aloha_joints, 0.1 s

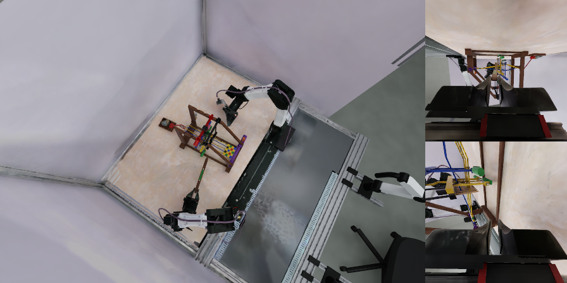R joints -1 103 55 -28 -58 7, 294 -160 78, 13 86 -50, 7 -51 -86, 15. L joints 36 95 54 -70 42 -60, 230 306 114, 18 -69 -70, 97 25 1, 16. Camera 128 300 1298, 15 -24 -96, -84 -54 1
[0.627, 1.650, 0.947, -1.222, 0.739, -1.049, 0.18, -0.014, 1.795, 0.959, -0.493, -1.015, 0.114, 0.17]

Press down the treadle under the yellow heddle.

[0.627, 1.650, 0.947, -1.222, 0.739, -1.049, 0.00, -0.001, 1.719, 1.017, -0.575, -0.909, 0.366, 0.17]
